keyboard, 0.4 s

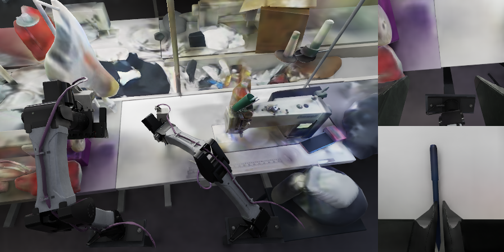R -130 883 541, -1 73 69, 100 -3 5, 6. L -347 595 362, -1 88 48, 100 -1 4, 87. Camera 901, 0 83 56, 100 1 0

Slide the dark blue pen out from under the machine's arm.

R> d32 r9 s47 e8 x6
